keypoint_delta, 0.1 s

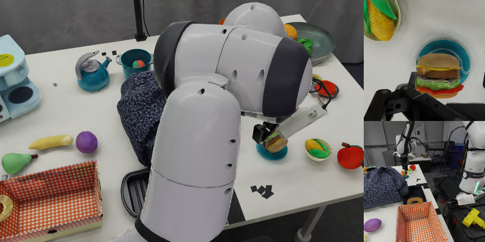R 283 888 719, 14 99 6, -85 16 -50, 88. Camera 965, 0 75 66, 100 0 0

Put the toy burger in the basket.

R510522511502498505502502506
